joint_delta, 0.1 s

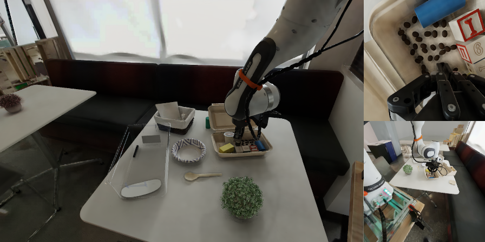R joints -7 37 -10 -125 16 162 -43, 506 -179 21, -1 -2 -100, -21 98 -2, 8. Camera 281 454 580, 55 -62 -56, -78 -63 -6

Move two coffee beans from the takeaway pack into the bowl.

R547423462483479436530492
